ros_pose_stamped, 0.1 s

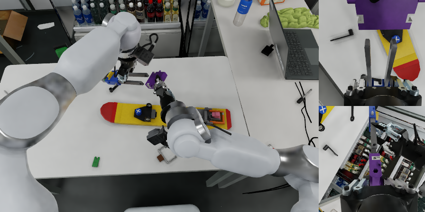R 604 25 276, 93 18 -34, 21 51 84, 24. L 677 154 183, 16 14 -98, -87 48 -7, 48. Camera 168 37 896, 47 -1 -88, -3 -100 0
right_pose: {position: {x: 0.6035, y: 0.0249, z: 0.2761}, orientation: {x: 0.357, y: 0.735, z: 0.344, w: 0.462}}
right_gripper: {position: 0.0239}
left_pose: {position: {x: 0.6774, y: 0.1538, z: 0.1832}, orientation: {x: -0.508, y: 0.854, z: 0.021, w: 0.107}}
left_gripper: {position: 0.0480}

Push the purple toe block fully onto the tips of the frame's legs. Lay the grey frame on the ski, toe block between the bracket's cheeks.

right_pose: {position: {x: 0.6063, y: 0.0309, z: 0.2720}, orientation: {x: 0.362, y: 0.733, z: 0.345, w: 0.462}}
right_gripper: {position: 0.0087}
left_pose: {position: {x: 0.6772, y: 0.1537, z: 0.1831}, orientation: {x: -0.508, y: 0.854, z: 0.021, w: 0.107}}
left_gripper: {position: 0.0336}
